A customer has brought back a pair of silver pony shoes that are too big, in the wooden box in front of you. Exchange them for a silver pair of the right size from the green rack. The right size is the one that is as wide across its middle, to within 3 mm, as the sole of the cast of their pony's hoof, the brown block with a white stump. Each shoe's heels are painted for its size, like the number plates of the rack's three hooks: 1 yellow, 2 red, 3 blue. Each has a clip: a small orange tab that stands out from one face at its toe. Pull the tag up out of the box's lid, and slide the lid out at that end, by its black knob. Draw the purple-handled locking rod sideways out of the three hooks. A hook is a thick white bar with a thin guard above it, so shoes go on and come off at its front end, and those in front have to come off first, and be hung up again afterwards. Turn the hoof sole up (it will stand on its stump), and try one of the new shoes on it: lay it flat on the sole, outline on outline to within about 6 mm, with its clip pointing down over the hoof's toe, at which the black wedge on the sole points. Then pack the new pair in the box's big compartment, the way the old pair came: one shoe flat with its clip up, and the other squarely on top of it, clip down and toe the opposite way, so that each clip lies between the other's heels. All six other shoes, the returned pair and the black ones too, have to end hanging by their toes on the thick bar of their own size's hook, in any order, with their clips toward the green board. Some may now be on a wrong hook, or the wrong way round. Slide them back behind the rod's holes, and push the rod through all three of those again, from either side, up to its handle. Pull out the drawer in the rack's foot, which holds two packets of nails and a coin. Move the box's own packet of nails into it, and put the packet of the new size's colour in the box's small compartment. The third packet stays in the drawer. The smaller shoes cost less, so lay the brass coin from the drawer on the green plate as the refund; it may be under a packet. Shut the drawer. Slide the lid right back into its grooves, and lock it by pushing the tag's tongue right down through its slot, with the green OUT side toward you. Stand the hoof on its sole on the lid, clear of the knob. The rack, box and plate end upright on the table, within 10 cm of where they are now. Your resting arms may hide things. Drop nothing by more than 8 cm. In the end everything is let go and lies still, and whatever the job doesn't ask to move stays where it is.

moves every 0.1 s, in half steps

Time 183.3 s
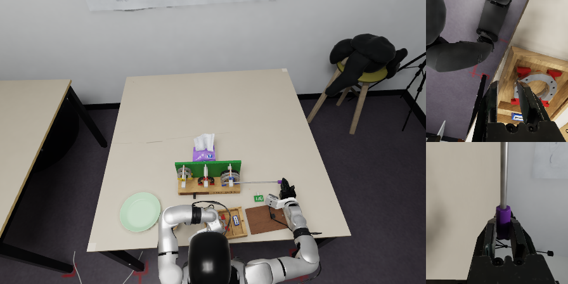C556 R568757374498521598502402521015e570731288 L491774314500600500458500591023e454716320

R419494502520498498490
R418494501518498496490
R432494498513498496490
R441496499510498496490
R452496499507500496490
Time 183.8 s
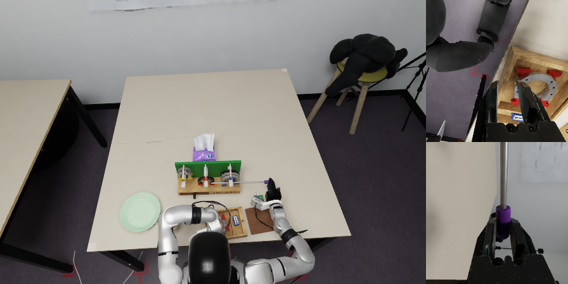C556 R553756374498511599502401511015e568736288 L491774314500600500458500591023e454716320

R453498500
R469498499
R483498500
R489498500
R490498501
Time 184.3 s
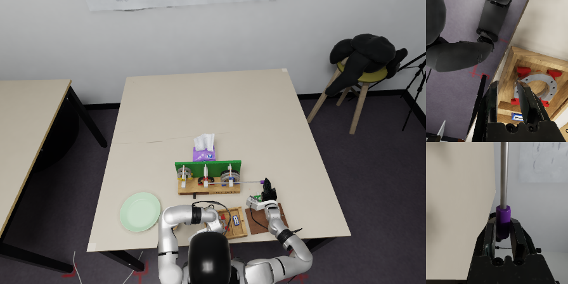C556 R550756374499510600502400510015e567738289 L491774314500600500458500591023e454716320

R489498500
R490498501
R492500500
R494500500
R494500500
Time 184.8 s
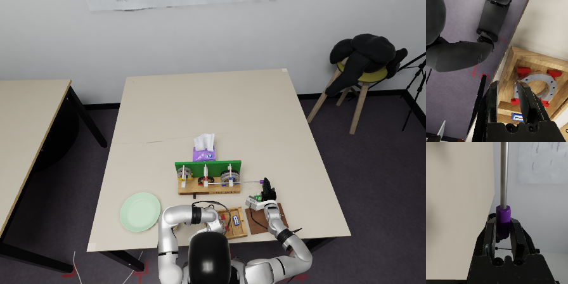C556 R549755374498509600501400509015e567738290 L491774314500600500458500591023e454716320

R497502500
hold
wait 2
R473502498
R449500499
R432500496
